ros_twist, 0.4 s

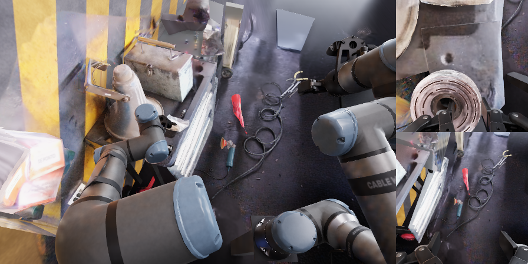R 379 -309 1314, 49 0 -87, 0 -100 0, 88. L 326 231 941, -1 -1 -100, -26 -96 1, 43. Camera -85 48 1814, 52 1 -85, 3 -100 0

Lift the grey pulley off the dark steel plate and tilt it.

right_twist: {linear: {x: 0.000, y: 0.000, z: 0.000}, angular: {x: 0.00, y: 0.00, z: 0.00}}
right_gripper: {position: 0.088}
left_twist: {linear: {x: 0.012, y: -0.036, z: 0.110}, angular: {x: -0.67, y: 0.12, z: 0.04}}
left_gripper: {position: 0.003}
